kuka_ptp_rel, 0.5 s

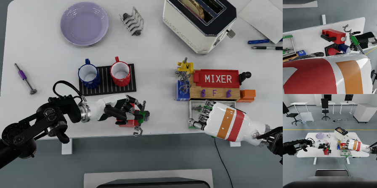R joints 13 -66 62 122 -128 -14 22, 294 -116 308, 14 58 -81, 5 81 59, 25, tips -50 108 195, -57 155 213, -55 106 159, -75 108 152, -96 111 146. L joints -58 44 -17 -100 6 -10 26, 322 26 275, -15 -97 21, 57 -25 -78, 17, tips 35 116 188, 39 167 196, 42 129 142, 58 138 132, 77 146 123. Camera 166 35 1075, 26 -1 -97, -3 -100 0

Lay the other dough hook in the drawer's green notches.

R: PTP_REL {A1 16.42, A2 8.88, A3 -4.53, A4 -5.69, A5 -3.92, A6 7.63, A7 11.11}
R: GRIP(31.4)
L: PTP_REL {A1 0.06, A2 -14.69, A3 -0.90, A4 19.76, A5 -12.07, A6 -16.57, A7 0.76}
L: GRIP(0.0)
